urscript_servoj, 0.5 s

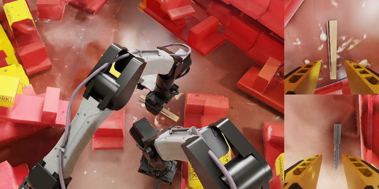R joints 57 124 66 -28 5 56, 211 43 40, 11 3 -99, 1 -100 -3, 45. L joints -18 148 110 -53 -5 -93, 453 124 31, 2 9 -100, 96 -27 -1, 55. Camera -127 -43 934, 54 22 -81, 38 -93 0
servoj([0.9908, 2.1589, 1.1560, -0.4886, 0.0811, 0.9834]) # right
rq_move(132) # right
servoj([-0.3216, 2.5825, 1.9243, -0.9268, -0.0814, -1.6223]) # left
rq_move(105) # left

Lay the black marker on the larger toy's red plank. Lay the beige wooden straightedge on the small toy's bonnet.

servoj([0.9806, 2.2281, 1.1211, -0.4373, 0.0742, 0.9736]) # right
rq_move(133) # right
servoj([-0.3153, 2.6191, 1.9094, -0.8834, -0.0728, -1.6279]) # left
rq_move(106) # left
